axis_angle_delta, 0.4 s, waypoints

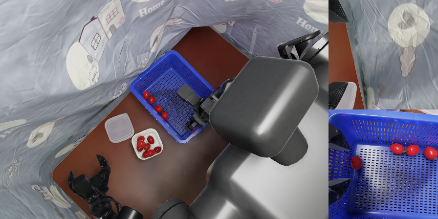R 176 -68 104, 10 9 -99, 1 -100 -9, 54. L 372 342 174, 79 -20 -58, -24 -97 1, 103. Camera 122 172 1273, 15 -16 -98, -73 -68 0

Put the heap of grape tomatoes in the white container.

right position: 0.7 1.2 -7.6; rotation: -0.48 -0.83 -0.28 0.2; gripper: 5.3
